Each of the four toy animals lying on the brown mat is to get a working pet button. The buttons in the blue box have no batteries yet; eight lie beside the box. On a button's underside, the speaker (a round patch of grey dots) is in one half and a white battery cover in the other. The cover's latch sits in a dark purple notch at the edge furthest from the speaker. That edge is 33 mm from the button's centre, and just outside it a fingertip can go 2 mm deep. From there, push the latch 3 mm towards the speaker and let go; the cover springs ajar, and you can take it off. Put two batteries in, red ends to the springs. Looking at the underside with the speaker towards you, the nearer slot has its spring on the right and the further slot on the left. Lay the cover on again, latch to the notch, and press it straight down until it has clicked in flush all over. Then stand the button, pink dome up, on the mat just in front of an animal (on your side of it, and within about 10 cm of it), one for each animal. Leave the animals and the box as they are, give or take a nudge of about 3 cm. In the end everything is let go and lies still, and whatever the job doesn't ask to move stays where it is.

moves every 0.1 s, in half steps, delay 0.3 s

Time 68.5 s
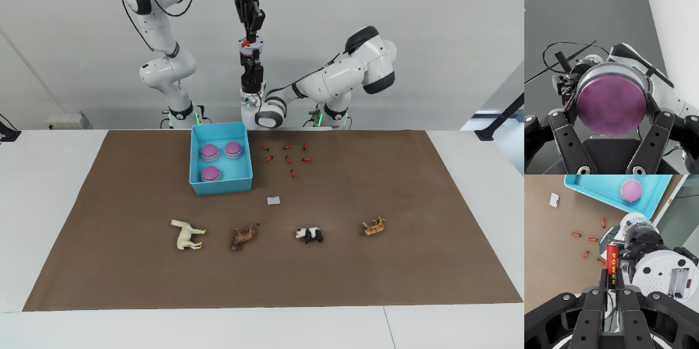C554 R494590437505600501451502587010e411581499 L492599453500400503457503590080e593613450

R476534580504494498490 L492500480508504502490e504524482
R481538564504494496490 L494500484508506502490
R485528554504494496490 L498498486508506502490
R485516550504494496490 L498496488508506504490
R485504548504494494490 L500496490506506504490
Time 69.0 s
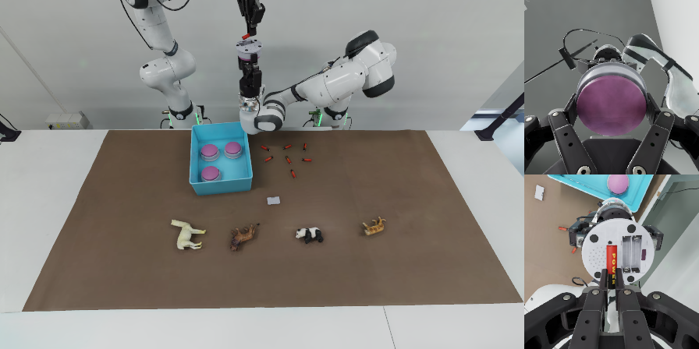C554 R494592448504600502451500587010e407580506 L490600448499400502456503590080e594615448

R485496548504494494490 L500496492504504502490
R485494548504494494490 L500498494
R485494546504494494490
R483494540502494494490
R483496528500496496490
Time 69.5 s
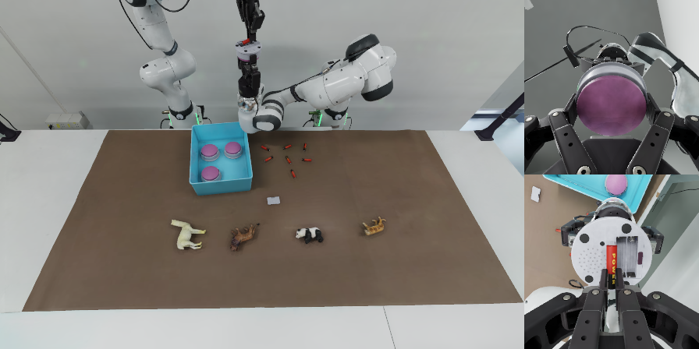C554 R493596449504600502452500587010e405579508 L490599446501400499459499591080e594618447

R486496516
R492500506
R498500498
R502502494
R504500494
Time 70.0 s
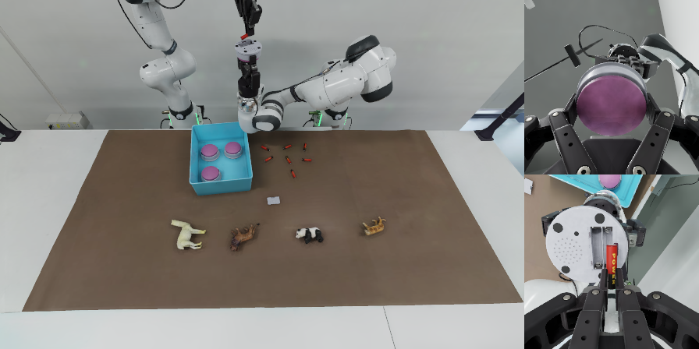C554 R492595455506600504450500587010e402579512 L490599446501400499459498591080e594618446

R506498496
R506498496
R506498498 L500500504
R506498498 L500500504
R506498498 L500500504
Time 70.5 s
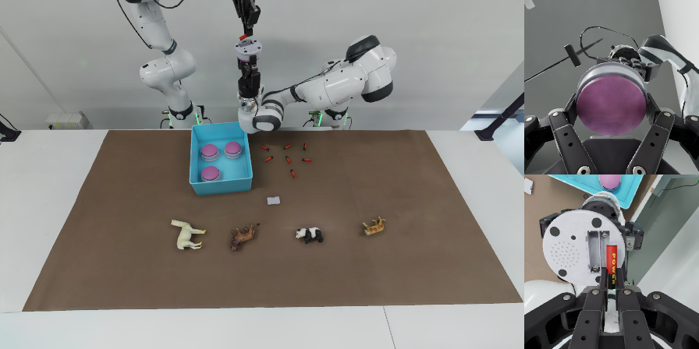C554 R491595454507600504450500586010e401579513 L490599446501400499459499591080e594618447

R506498498 L500500504
R506498498 L502500504
R506496498 L500500504
R506496498
R504496500
R504496500
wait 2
R498500504
R496500504
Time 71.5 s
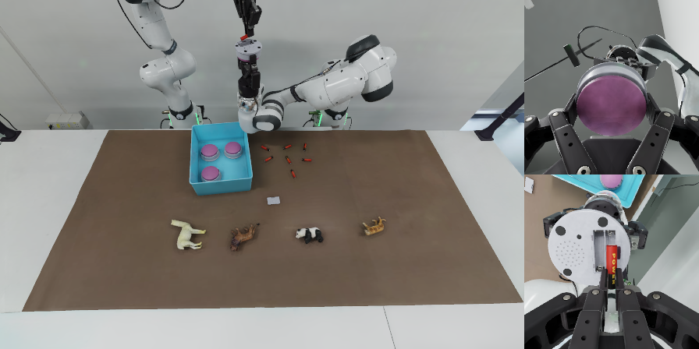C554 R492595454507600504449500586010e402579513 L490599446501400499459499591080e594618447

R496500504
R496500504
R496500502
hold
hold
hold
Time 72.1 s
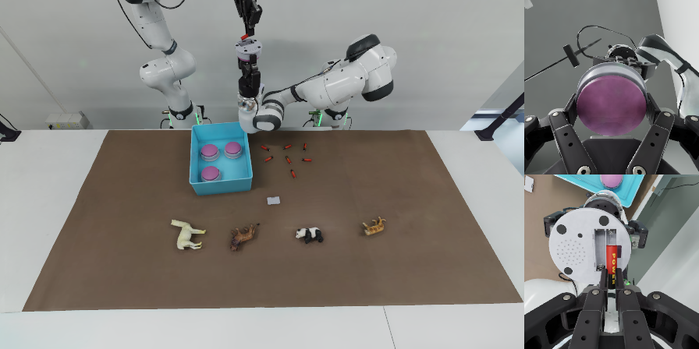C554 R492595454507600504449500586010e402579512 L490599446500400500459499591080e594618447

R498510502
R500518502
R500518502
R500524504
R500526504
R500524504
R500520502
R496516498
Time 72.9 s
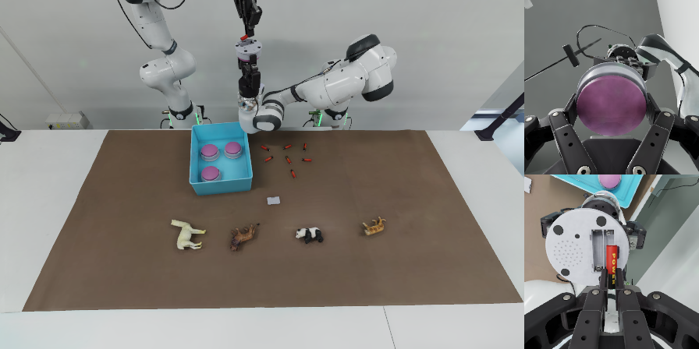C554 R492596455506600505449499586010e402579512 L490599446500400500459500591080e594618447

R490514496
R486514494
R482514490
R482512490
R482512492
R484510494
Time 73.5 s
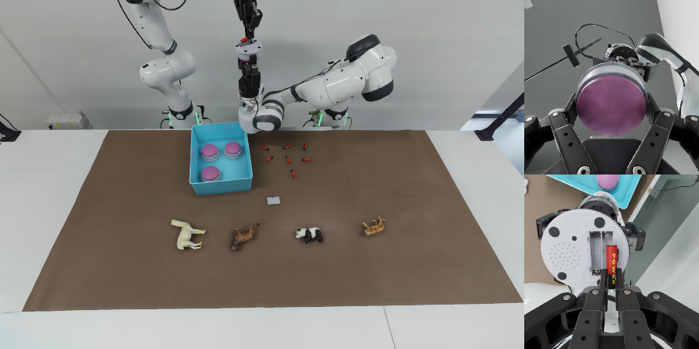C554 R491598455505600506449498586010e402579512 L490599446500400500459500591080e594618447

R486510496
R486510496
R486510496
R486512498
R486514502
R490514504
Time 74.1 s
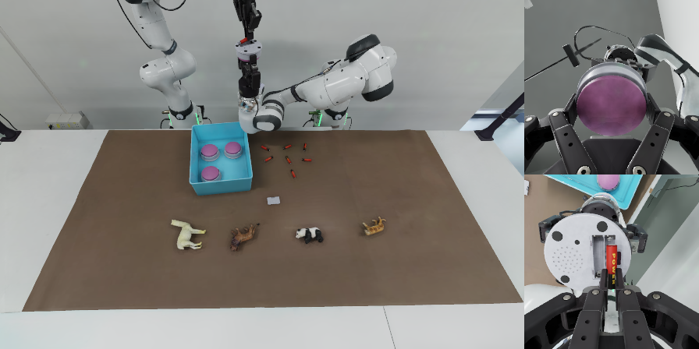C554 R491597454506600505450499586010e401579513 L490599446500400500459500591080e594618447

R496512502
R500510502
R502508502 L502496498
R502506500 L504496498
R502504502 L504494498
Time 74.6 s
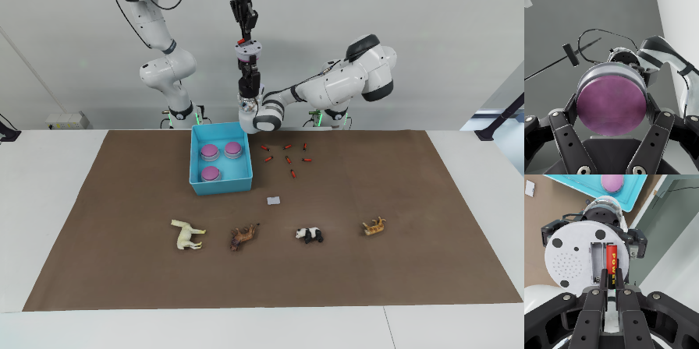C554 R489598453507600502450502586010e399579516 L490600446500400499459500591080e594618447

R502504502 L504494498
R502490502 L504494498
R500478502 L504494498
R506478504 L504494498
R510480506 L502494498
R516484508500500502490 L500496498
R520488506
R520488506
R518488504
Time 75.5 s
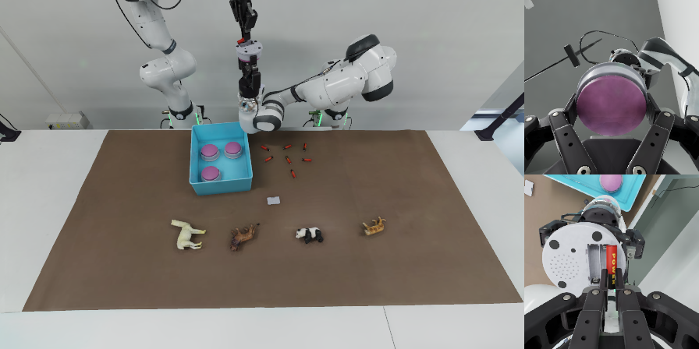C554 R489598454507600503449501586010e399579516 L490599446501400499459499591080e594618447

R518488502
R516488502
R516488500
R516488500
R512490496
R508492494 L498502502
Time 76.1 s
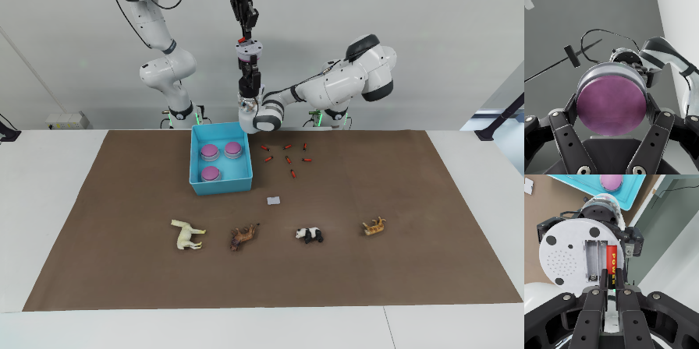C554 R490598455507600503449502586010e399579516 L491599446501400499459499591080e594618447

R502494494 L498504502
R498494494 L498504502
R496494498 L498504502
R494494500 L498504502
R494496500 L500504500
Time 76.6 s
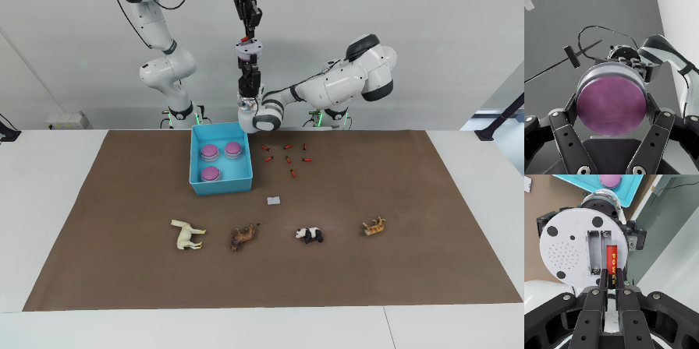C554 R492597455507600504449500586010e401579514 L490599446501400499459499591080e594618447

R494500500 L502504500
R496502502 L502504500
R496502502 L502504502
R496502502 L502504502
R496502502 L502504502
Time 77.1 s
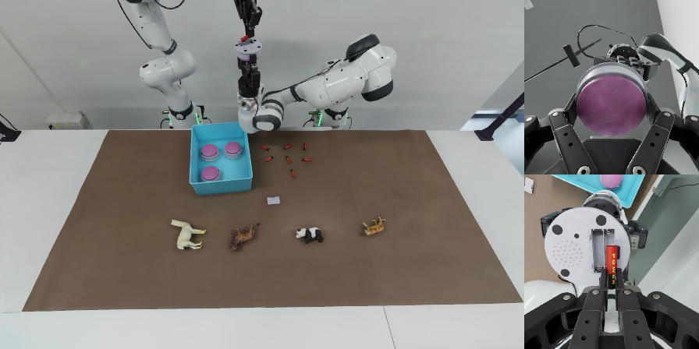C554 R492596454507600503450501586010e401579513 L490599446501400500459499591080e594618447

R496502502
R496502502
R496502502
R496502502
R496502502
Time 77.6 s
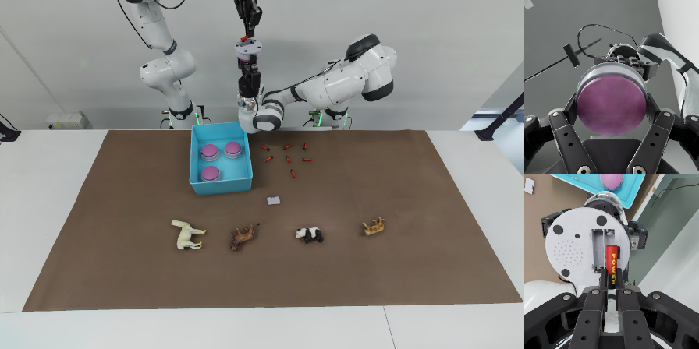C554 R492596454506600503449501586010e401579513 L490599446500400499459499591080e594618447

R496502502
R496502502
R498504500
hold
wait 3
R502498496
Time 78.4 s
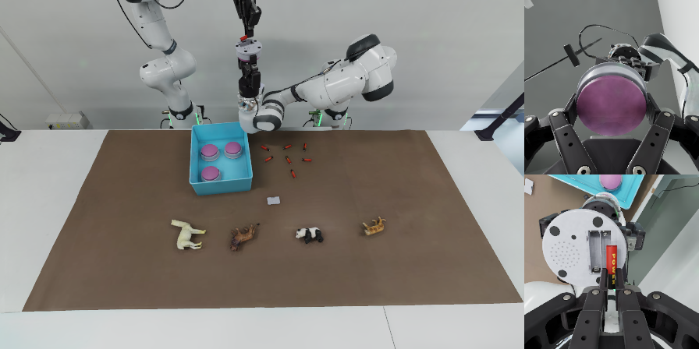C554 R491596455506600503450501586010e401579514 L490599446500400499459499591080e594618447

R502498498
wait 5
R502506500
R502514500
R502518500
R500520500
R500514502
R498510502
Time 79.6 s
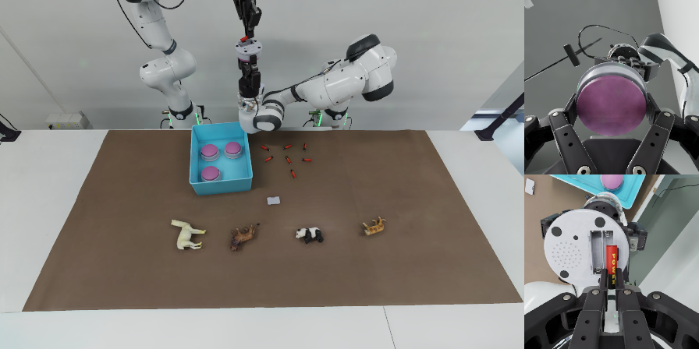C554 R492597454507600502450501587010e401579514 L490599446500400499459499591080e594618447

R492508502
R488508500
R482508496
R480510496
R482508498
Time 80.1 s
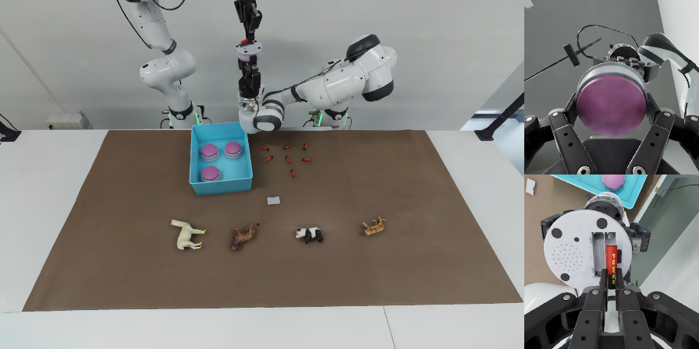C554 R492598454507600502450502587010e400579515 L490599446500400499459499591080e594618447

R486508500
R490506504
R492504504
R494504504
R494502504
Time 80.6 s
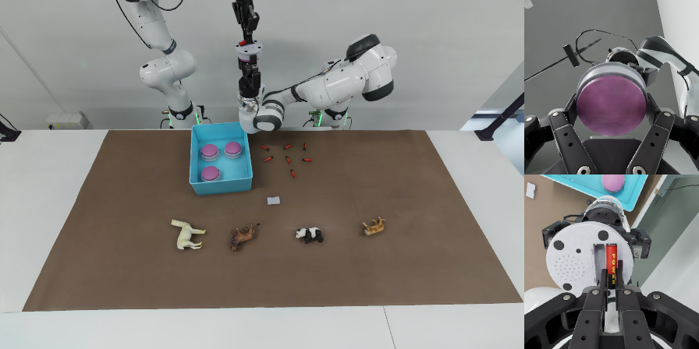C554 R490599453507600502452502588010e399579515 L490599446500400500459500591080e594618447

R494502504
R494502504
R494502502
R494502502
R496502502
